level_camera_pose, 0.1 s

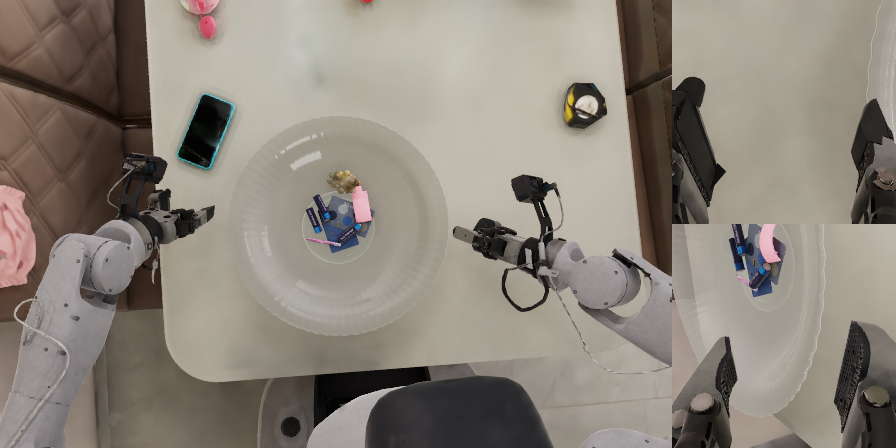R 222 1186 68, -73 60 34, 64 76 3, 58. L -253 1218 112, 39 83 40, 92 -35 -17, 74. Camera 1322, 0 100 7, 100 0 0
R555796267427560534564576503058 L437804278539583540592465483074

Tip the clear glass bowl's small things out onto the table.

R556796267427560534564576503058 L437801269545580540589456488071
